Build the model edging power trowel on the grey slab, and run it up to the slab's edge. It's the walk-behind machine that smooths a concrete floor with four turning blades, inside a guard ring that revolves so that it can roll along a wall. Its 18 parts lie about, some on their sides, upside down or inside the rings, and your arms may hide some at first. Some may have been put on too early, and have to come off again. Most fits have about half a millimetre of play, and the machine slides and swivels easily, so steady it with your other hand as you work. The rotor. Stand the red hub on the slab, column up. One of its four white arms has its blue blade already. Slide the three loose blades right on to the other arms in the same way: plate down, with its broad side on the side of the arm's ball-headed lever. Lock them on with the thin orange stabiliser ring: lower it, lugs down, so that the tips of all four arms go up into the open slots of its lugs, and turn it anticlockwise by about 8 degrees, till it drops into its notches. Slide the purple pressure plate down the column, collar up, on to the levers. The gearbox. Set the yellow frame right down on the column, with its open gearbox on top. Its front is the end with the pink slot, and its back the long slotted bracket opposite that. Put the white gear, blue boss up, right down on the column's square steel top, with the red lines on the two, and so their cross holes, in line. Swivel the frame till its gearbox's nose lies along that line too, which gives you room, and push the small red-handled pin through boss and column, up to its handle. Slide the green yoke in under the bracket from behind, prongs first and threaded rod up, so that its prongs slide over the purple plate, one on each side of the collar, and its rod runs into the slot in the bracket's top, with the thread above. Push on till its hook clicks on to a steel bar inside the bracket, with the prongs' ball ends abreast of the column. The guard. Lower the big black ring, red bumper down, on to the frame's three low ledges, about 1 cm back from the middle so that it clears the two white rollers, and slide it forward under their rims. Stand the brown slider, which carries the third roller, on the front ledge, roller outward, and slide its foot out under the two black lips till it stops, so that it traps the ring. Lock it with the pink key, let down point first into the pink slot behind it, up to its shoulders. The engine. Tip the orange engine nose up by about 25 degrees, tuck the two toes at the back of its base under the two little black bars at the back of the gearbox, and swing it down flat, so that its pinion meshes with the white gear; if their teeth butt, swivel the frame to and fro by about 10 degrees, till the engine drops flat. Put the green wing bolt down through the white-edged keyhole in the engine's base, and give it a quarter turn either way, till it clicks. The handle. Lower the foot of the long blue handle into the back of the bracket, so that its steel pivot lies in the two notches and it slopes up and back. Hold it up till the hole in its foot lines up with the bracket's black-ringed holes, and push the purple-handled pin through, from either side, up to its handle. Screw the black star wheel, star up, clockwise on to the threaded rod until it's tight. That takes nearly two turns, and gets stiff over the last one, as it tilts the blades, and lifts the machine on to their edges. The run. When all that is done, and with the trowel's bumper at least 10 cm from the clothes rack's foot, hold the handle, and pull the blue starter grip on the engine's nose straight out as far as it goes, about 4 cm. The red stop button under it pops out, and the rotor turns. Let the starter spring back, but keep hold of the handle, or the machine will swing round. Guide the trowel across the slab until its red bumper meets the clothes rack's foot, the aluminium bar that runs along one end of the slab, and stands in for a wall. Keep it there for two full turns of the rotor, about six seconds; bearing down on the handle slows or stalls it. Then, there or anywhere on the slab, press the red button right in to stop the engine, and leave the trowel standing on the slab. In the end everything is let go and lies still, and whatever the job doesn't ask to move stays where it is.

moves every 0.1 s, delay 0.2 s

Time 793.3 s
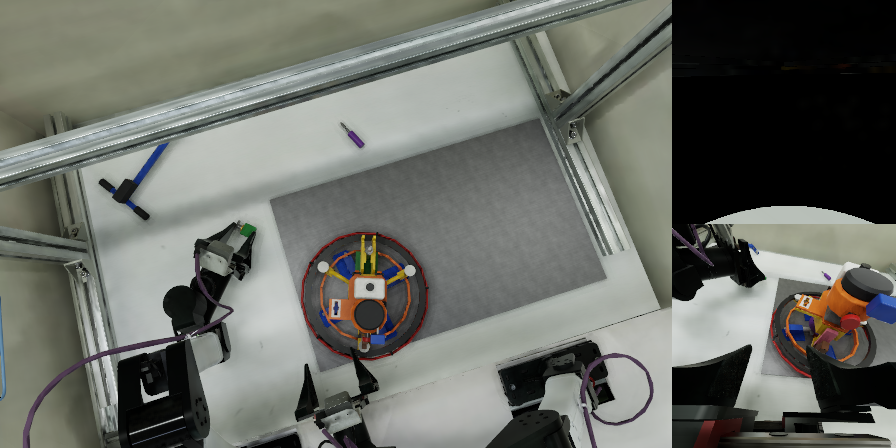C579 R496718231466513593593490535085 L453728294538510592408499538041

hold
L500500501498502504490
L500499501497505507490
L502498501495509511490
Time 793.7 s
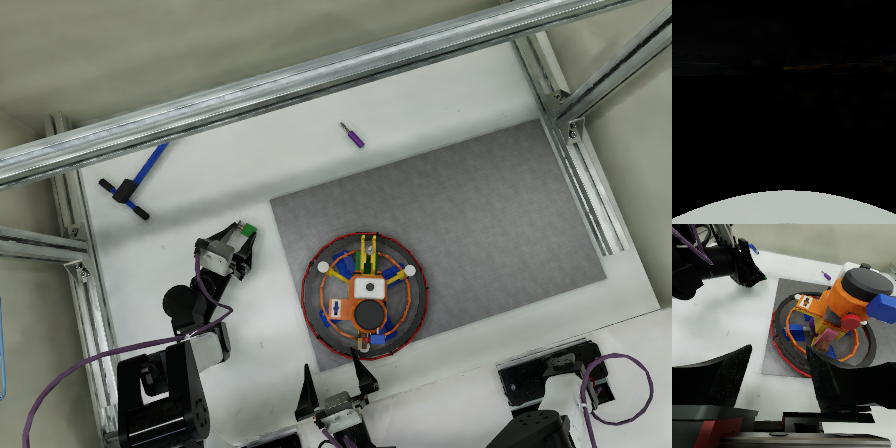C579 R496718231466513593593490535085 L454728294539510592408499539041

L503498501494512515490
L505503500492514517490
L506509498489515518490
L507514495488515518490
